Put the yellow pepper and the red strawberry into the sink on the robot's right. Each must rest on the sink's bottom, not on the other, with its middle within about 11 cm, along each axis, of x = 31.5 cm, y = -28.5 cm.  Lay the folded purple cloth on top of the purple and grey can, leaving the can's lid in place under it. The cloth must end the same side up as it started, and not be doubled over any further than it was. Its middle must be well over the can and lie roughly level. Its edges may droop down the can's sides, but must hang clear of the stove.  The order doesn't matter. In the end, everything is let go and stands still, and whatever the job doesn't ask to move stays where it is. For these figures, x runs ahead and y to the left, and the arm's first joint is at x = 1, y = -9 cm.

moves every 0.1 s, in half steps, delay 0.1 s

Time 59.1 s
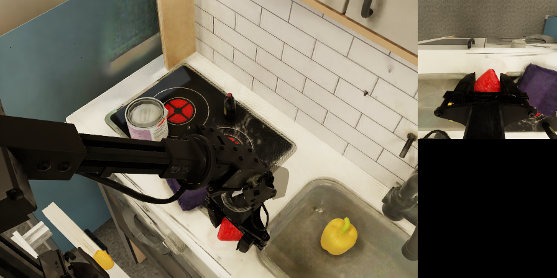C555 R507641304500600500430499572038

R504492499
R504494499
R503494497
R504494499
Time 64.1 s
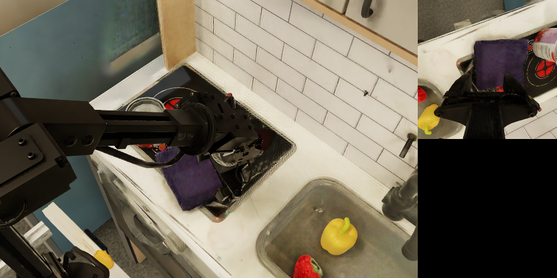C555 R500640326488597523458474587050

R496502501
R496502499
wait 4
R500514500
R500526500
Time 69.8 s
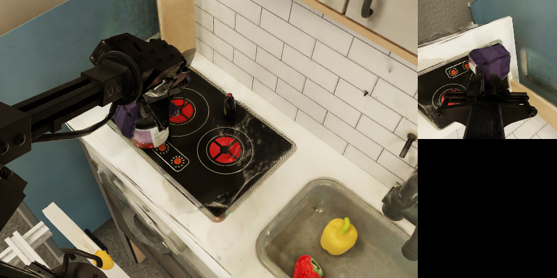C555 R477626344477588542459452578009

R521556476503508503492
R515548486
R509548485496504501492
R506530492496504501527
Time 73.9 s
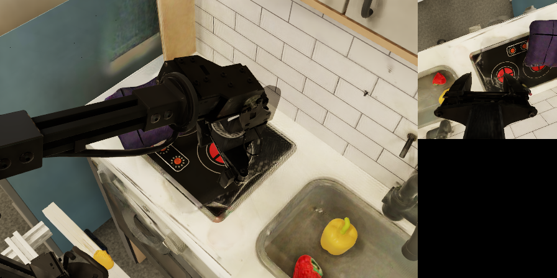C555 R502622321492599515457483589050

hold
hold
hold
hold
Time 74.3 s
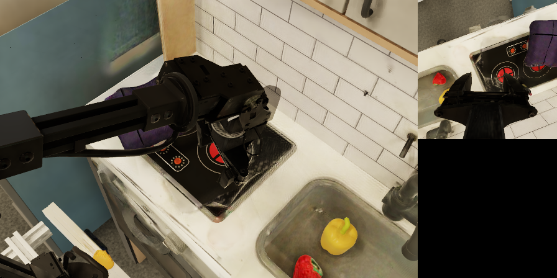C555 R502622321492599515457483589050

done
